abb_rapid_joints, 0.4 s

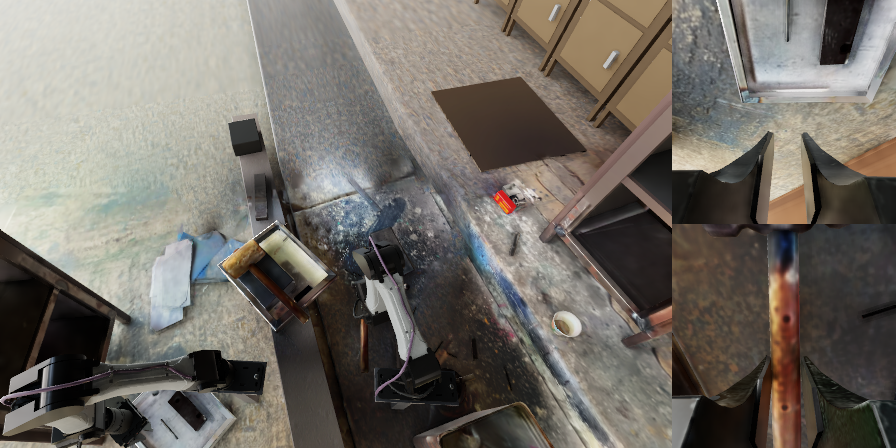R joints 24 156 41 55 8 23, 286 -135 137, 51 7 -85, 0 -100 -8, 24. L joints 113 134 51 -6 3 58, -129 496 213, 4 3 -100, 82 -58 1, 22. Camera -157 -48 1362, 56 2 -83, 5 -100 0
T_ROB_R: MoveAbsJ [23.7,155.6,41.2,54.7,8.5,22.9], vmax, fine, tool0;
T_ROB_R: g_MoveTo 23.6;
T_ROB_L: MoveAbsJ [113.0,133.6,50.7,-6.1,2.7,58.3], vmax, fine, tool0;
T_ROB_L: g_MoveTo 21.7;

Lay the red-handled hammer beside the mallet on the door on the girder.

T_ROB_R: MoveAbsJ [23.1,153.3,40.2,53.7,8.0,22.0], vmax, fine, tool0;
T_ROB_R: g_MoveTo 0.0;
T_ROB_L: g_MoveTo 21.6;
